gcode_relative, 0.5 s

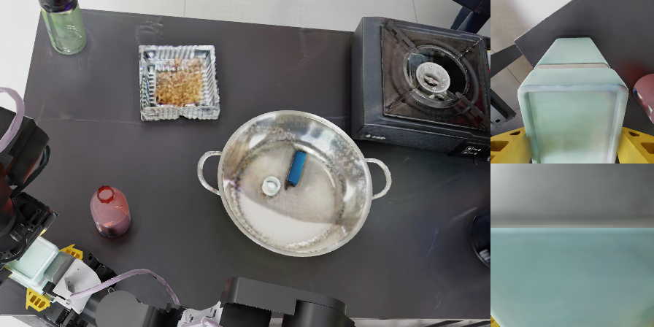R 185 201 49, 51 83 -22, 85 -52 0, 56. L 198 220 156, -1 0 -100, 85 -53 -1, 56. Camera 8 24 861, 41 -15 -90, -5 -99 14

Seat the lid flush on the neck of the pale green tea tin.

T1 G91 G1 X0.3 Y-0.2 Z-0.1 A0.0 B0.0 C0.0 S45.5
T2 G91 G1 X0.0 Y-0.3 Z-11.9 A0.0 B0.0 C0.0 S45.7
